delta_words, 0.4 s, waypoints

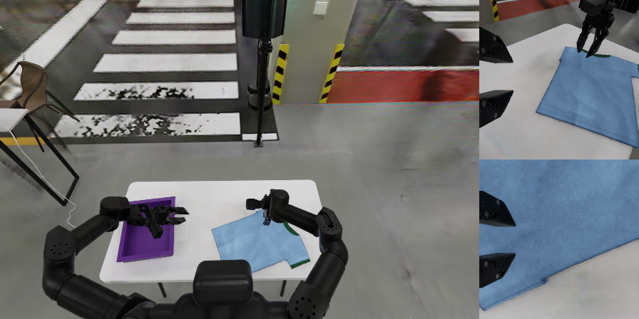R 147 1246 637, -7 99 11, 3 -10 99, 35. L -261 1088 574, 71 63 31, -45 75 -49, 35. Camera 1313, 0 76 65, 100 0 0

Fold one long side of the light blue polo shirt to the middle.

R left 84 down 27 away 59 tipaway 5 ccw 24 tipright 4 open 1 L right 0 tipaway 0 open 1
